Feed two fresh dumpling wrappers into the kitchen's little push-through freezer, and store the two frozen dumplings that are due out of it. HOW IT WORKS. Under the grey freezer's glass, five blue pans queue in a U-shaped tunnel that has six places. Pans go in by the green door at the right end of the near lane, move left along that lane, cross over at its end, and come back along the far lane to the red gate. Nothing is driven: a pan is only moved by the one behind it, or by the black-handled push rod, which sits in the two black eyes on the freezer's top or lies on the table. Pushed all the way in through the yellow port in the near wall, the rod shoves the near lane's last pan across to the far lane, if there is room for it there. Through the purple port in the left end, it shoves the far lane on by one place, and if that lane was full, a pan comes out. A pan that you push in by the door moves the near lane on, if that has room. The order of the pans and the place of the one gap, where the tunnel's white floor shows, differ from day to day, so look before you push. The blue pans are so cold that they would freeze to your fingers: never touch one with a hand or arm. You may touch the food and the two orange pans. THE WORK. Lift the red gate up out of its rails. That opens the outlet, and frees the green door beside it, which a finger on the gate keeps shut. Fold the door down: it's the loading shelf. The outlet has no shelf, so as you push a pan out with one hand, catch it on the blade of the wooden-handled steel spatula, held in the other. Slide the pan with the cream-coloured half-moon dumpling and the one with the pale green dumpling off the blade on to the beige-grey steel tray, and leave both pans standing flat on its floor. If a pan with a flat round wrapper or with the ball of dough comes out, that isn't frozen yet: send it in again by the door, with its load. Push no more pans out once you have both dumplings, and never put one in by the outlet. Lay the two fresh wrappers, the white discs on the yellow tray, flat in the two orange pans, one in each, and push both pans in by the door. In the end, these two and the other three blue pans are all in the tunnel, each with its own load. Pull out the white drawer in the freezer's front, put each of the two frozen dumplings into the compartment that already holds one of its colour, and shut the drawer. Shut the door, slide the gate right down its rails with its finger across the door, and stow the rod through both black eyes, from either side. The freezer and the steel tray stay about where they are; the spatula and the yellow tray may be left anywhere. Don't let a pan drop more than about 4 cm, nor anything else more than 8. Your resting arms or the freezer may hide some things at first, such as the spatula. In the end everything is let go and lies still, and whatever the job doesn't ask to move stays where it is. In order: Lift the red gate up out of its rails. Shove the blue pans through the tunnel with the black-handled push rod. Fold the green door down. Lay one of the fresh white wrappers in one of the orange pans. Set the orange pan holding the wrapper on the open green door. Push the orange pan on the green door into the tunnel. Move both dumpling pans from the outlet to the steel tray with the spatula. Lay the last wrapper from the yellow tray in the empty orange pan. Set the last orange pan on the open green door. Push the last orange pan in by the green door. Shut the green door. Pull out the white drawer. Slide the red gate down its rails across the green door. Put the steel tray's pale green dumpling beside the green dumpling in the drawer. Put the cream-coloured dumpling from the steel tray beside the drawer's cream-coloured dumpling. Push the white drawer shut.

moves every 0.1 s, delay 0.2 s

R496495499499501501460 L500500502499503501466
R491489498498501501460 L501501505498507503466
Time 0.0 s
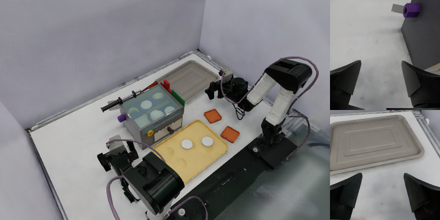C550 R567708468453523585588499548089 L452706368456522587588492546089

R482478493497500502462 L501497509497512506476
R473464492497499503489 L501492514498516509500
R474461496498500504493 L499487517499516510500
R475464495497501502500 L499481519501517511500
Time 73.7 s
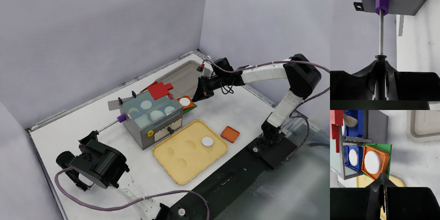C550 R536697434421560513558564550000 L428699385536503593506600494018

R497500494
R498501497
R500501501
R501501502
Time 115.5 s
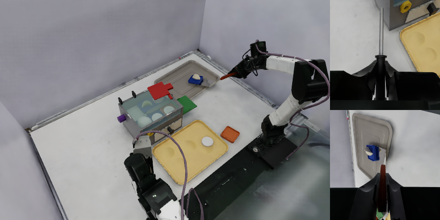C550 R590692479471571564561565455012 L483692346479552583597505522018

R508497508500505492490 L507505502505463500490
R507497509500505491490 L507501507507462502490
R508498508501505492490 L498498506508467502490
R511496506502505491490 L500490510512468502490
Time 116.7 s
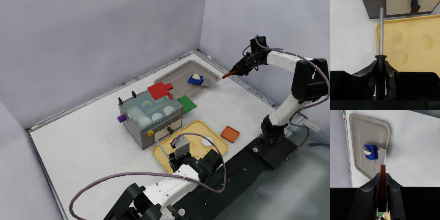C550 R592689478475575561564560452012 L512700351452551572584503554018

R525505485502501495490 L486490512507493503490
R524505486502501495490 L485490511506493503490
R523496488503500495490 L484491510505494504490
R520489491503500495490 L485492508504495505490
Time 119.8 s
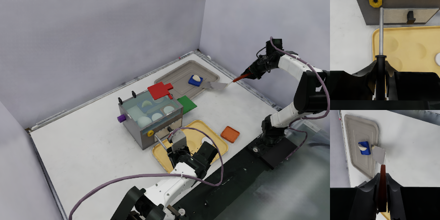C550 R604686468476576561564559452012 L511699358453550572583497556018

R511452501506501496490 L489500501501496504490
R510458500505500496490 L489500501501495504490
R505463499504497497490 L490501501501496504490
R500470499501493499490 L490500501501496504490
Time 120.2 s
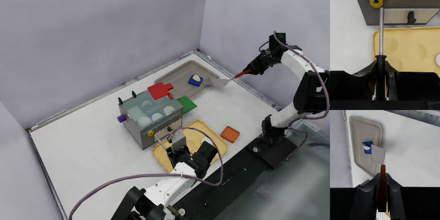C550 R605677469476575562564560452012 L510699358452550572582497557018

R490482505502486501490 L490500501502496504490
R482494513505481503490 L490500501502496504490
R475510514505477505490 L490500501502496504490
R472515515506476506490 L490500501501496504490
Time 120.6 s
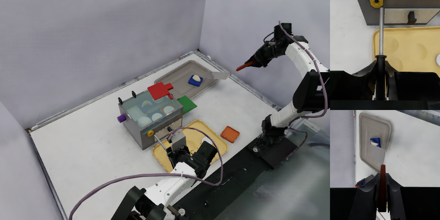C550 R603667469469573561566563458012 L510699358452550572582497557018

R471511518509475507490 L490500501501496504490
R469510519511474508490 L491500500501496504490
R467510518511473508490 L492500500501497503490
R467510517511473509490 L492500500501497503490
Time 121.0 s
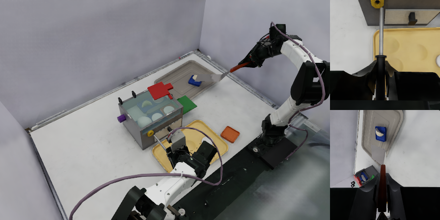C550 R595671472451570552567568472012 L510699358451550572582497557018

R467510516511473509490 L492500500501497503490
R467507516512473509490 L493500500501497503490
R467505514511473510490 L493499500501497503490
R467506511509473511490 L493500500501497503490
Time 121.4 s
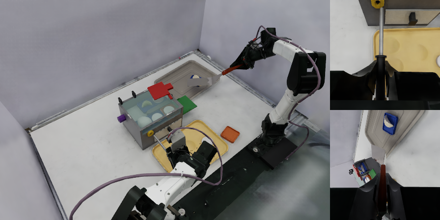C550 R586678475433564539565575488012 L510699358451550572582497558018

R467507509508473511490 L492500500501497503490
R466508508507473511490 L492500500501497503490
R462505507506474509490 L492500500501497503490
R458502506505475508490 L493500500501497503490
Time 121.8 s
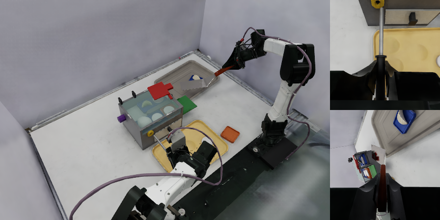C550 R577682479420555523558581505012 L510699358451550572582497558018

R461501501503479505490 L493499500501497503490
R465501497502484503490 L494499500501497503490
R472502493501490501490 L494500500501498502490
R476502494500495500490 L494500500501498502490
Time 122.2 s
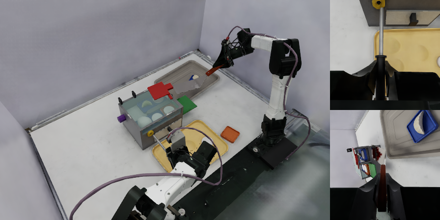C550 R565684483414550507550584520012 L509699358451549571581498558018

R483501496 L495500500
R485500498 L496499501
R488499498501500500490 L496498501
R488499497 L496498501
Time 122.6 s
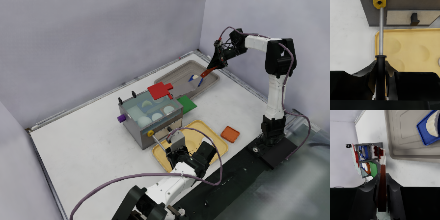C550 R559685480413550501548584524012 L509699358450549571581498558018

R488499495502500499490 L496498501
R489500494 L496498501
R491502494501500499490 L496498501
R492503494 L496499500
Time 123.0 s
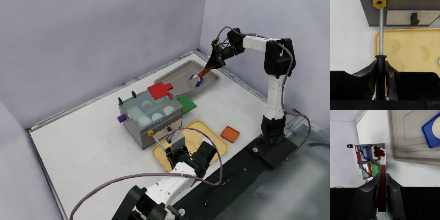C550 R555684480413549500547585525012 L509699358450549571581498558018

R496502495500500499490 L497499500
R499501495
R501501496
R501501496
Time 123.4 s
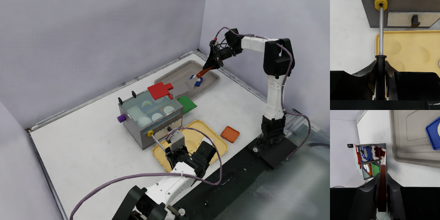C550 R553684479412548499546585525012 L508699358449548571581498559018

R501501496
R501501496
R501501496
R501501496
R501500497
R500498498
R500496500
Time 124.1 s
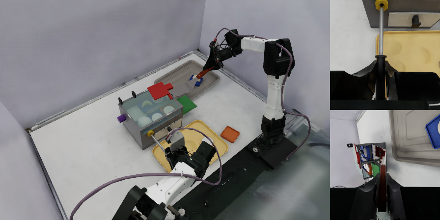C550 R553685478413549499547585524012 L508699358448548571580499560018

R500496500
R500496500
R500496500
R500496500
R500496500 L499501503
R500496500 L498501506500501499490
R500497500 L498501506
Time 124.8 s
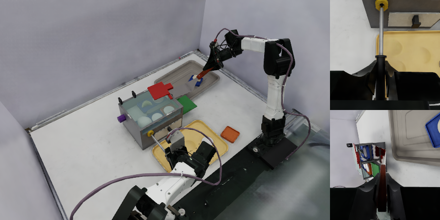C550 R553685478413549499547585524012 L508699358448548571580499559018

L499501507
L499501508
L499502507
L499501504499501500490
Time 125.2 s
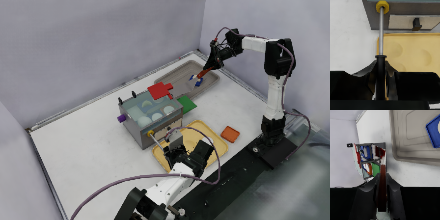C550 R554684478413549500547584525012 L506699359448547571580498560018

L500500501
hold
hold
hold
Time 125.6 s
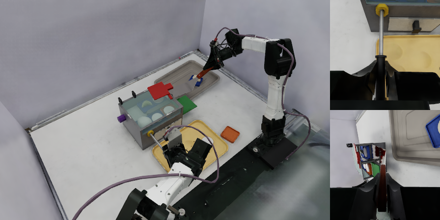C550 R553684478413549500547584525012 L505699361448547571580499560018

hold
hold
hold
hold
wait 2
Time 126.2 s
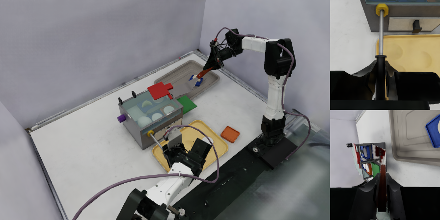C550 R553684478413549500547584525012 L505699361448547571580499559018

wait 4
L499502505
L497504510498501499490
L491504517
L487504522
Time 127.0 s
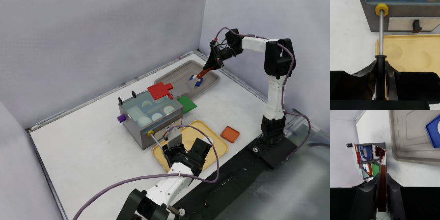C550 R553684478413549500547584526012 L505699361448548571580499559018

L485500527500502502490
L485497530501503502490
L485496531501503502490
L484495532502503502490
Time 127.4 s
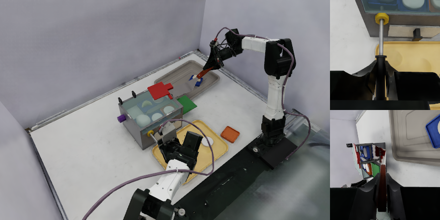C550 R553684478413549500547584526012 L501699367449549570580497560018

L484494533502503502490
L485494532503503502490
L490494525503502502490
L492494523503502502490
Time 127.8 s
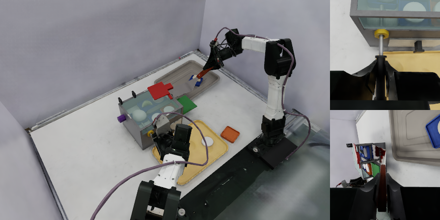C550 R553684478413549500547584526012 L495699375449550570580498560018

L492494521503502502490
L491494522503502501490
L493494520504501501490
L495494517503501501490
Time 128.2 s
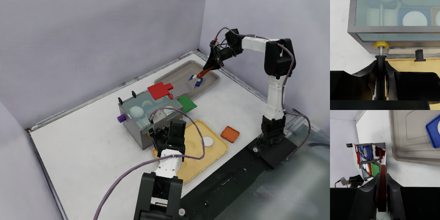C550 R553684478413549500547584526012 L492699379449549570581499559018

L496495516503501501490
L496495515503501500490
L497496511503500500490
L497497507503499500490
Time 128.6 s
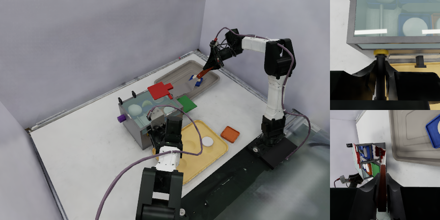C550 R553684478413549500547584526012 L490699382449549571581500558018

L496498506503498500490
L496498506503498500490
L496498506503498500490
L496498506503498500490
L496498506503498500490
L496498506503498500490
L496498506503498500490
L496498506503498500490
L496498506503498500490
L496498506503498500490
L496498506503498500490
L496498506503498500490
L496498506503498500490
L496498506503498500490
L500500497503497500490
L503501488502496500490
L511501476502496500490
L518502465502496501490
L515503469501497501490
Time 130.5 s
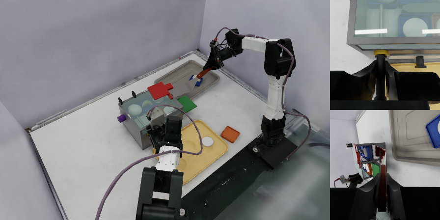C550 R553684478413549500547584526012 L490699382449549570581500559018

L515502468502496501490
L516501468503495500490
L513502472503496501490
L515497471504496500490
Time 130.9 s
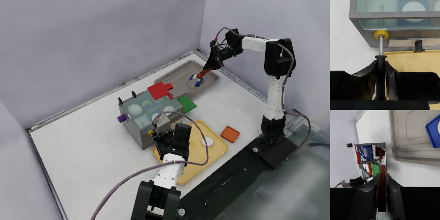C550 R553684478413549500547584526012 L496699373449550570581500558018

L519494472505495499490
L515494478505495500490
L516495475504495501490
L518496474504495500490
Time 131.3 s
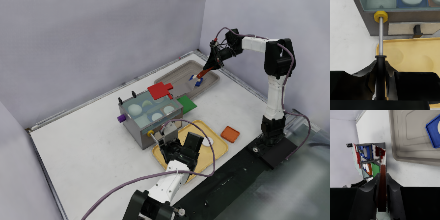C550 R553684478413549500547584526012 L503699364450550571582501558018

L515495478504496501490
L500498473501501501490
L481500468498503501490
L479499473498504501490
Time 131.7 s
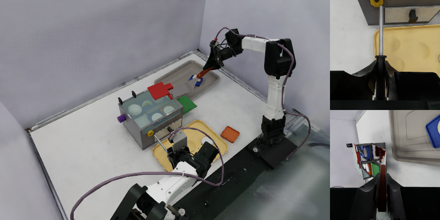C550 R553684478413549500547584526012 L510700356451550571583501556018

L470499480498507502490
L464500489496510504490
L458500493497513504490
L462494496498517504490
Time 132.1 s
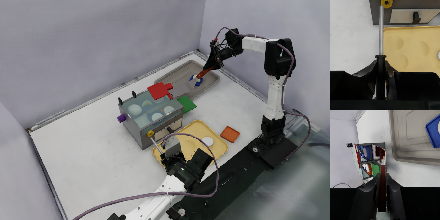C550 R553684478413549500547584526012 L503696350455550574584495555018

L469492500497522506490
L474495502494526508490
L486498506495527506490
L489494511498531505490
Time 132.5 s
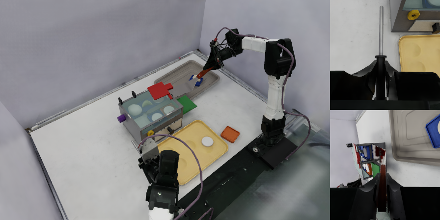C550 R553684478413549500547584526012 L485693344453550573583495556018

L489489516501534505490
L478483517503534506490
L484478520506530507490
L483473527510534512490
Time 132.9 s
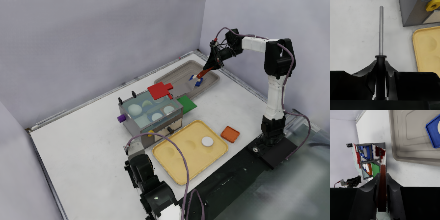C550 R553684478413549500547584526012 L475696340461558571587500549018

L478472529512534518490
L472473524512529519490
L467478524512526522490
L469480526513527525490
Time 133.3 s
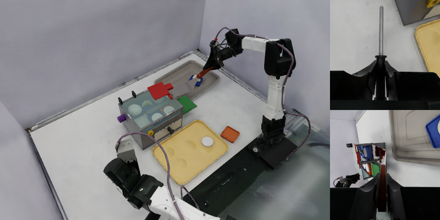C550 R553684478413549500547584526012 L467695341474558577595501531018

L471483528515527528490
L471485528515526530490
L474486528515524531490
L478488528515523531490
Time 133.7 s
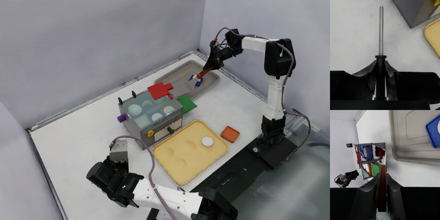C550 R553684478413549500547584525012 L458695344481551584598513514018

L482490527516522531490
L484492527515521530490
L485493526515520530490
L485492526515520531490
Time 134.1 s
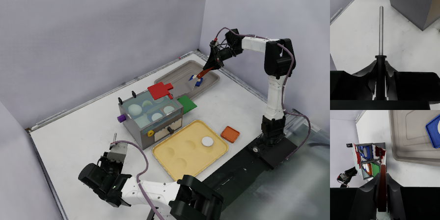C550 R553684478413549500547584525012 L450696350486540591594535499018

L485489525515520532490
L484487525515520533490
L485485524516519533490
L484484524516519534490
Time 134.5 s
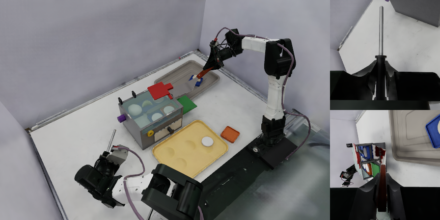C550 R553684478413549500547584525012 L444698356491530595583555491018

L485483523516519534490
L485482523515519534490
L485480523516520535490
L486481523515520535490
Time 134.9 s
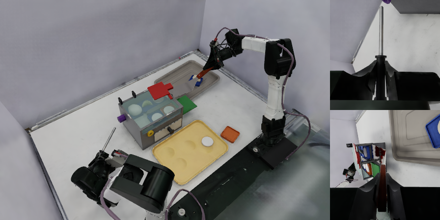C550 R553684478413549500547584525012 L438700361498519598567573487018

L488485521515520533490
L490487520514519532490
L491489519514519532490
L493491518513519531490
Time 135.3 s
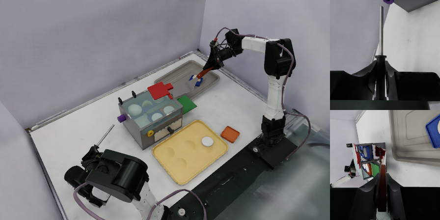C550 R553684478413549500547584525012 L430700367508510599545589488018

L495492517512518529490
L498494516511517526490
L503496513508515521490
L507498511506513516490
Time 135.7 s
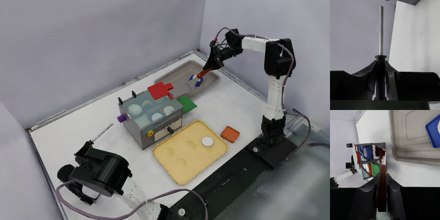C550 R553684478413549500547584525012 L424699372518503598520598493018

L511499510504511510490
L512503510503510505490
L514506510501509501490
L515507510501509499490
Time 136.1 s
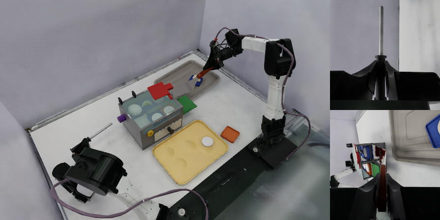C550 R553684478413549500547584525012 L422698374525502597503600498018

L515503510500509499490
L515501510501508499490
L515501510500508499490
L516502509500507498490
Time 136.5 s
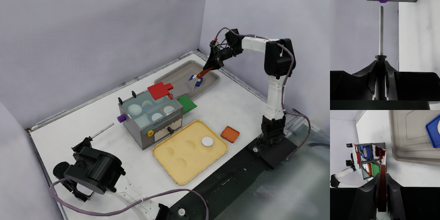C550 R553684478413549500547584525012 L423699376528501596503600498018

L516503509500507498490
L515503509500507498490
L515502509500507499490
L515503509500507499490
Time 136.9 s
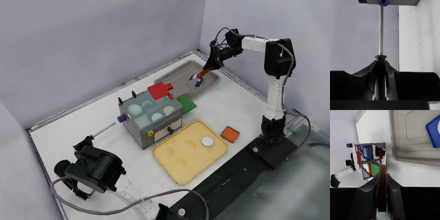C550 R553684478413549500547584525012 L424698378530501595503600498018

L514503508500507499490
L513503507500506499490
L508503506500504499490
L505503506499502499490
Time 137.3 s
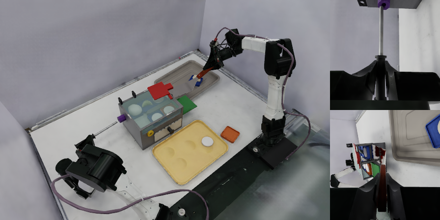C550 R553684478413549500547584525012 L425698379532501595503600498018

L501504505499500499490
L500504505499499500490
L501501505
L503500505
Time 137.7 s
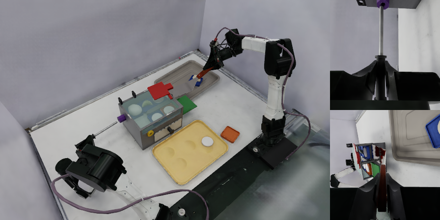C550 R553684478413549500547584525012 L425699379531501595504600497018

L504499505
L505498505
L506498505
L506498505
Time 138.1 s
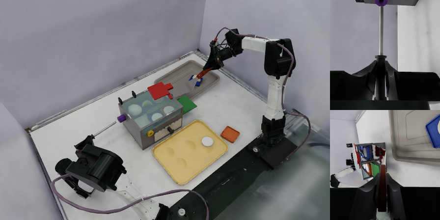C550 R553684478413549500547584525012 L424700379529502596504600497018

L506497505
L506497505
L506498505501503501490
L506497505501503501490
L506497505501503501490
L506498505
L506498505
L508498507
L509498510501502500490
L511499512
L512500513
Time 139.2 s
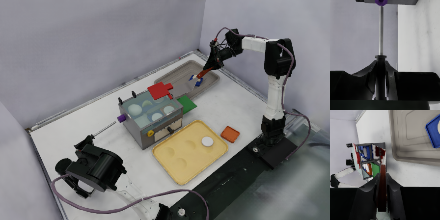C550 R553684478413549500547584525012 L424700379529502596504600497018

L512503512
L512504510
L512505510
L512505507499503499490
